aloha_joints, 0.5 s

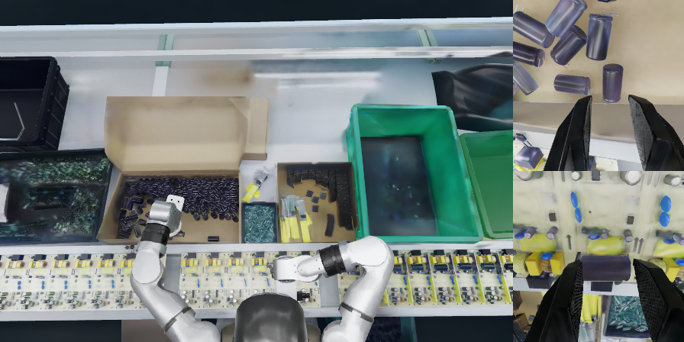R joints -106 -48 95 -44 -4 14 70, 172 -46 94, 10 -2 -100, -4 100 -2, 35. L joints -86 62 -79 36 -96 84 15, 295 290 53, 3 25 -97, -15 -96 -25, 27. Camera 78 21 1006, 39 0 -92, -1 -100 -1
[-1.507, 1.081, -1.378, 0.633, -1.682, 1.458, 0.261, 0.33, -1.843, -0.842, 1.666, -0.761, -0.064, 0.245, 1.223, 0.42]

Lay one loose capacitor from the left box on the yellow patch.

[-1.508, 1.081, -1.379, 0.633, -1.682, 1.459, 0.262, 0.33, -1.815, -0.825, 1.692, -0.756, -0.091, 0.269, 1.200, 0.35]
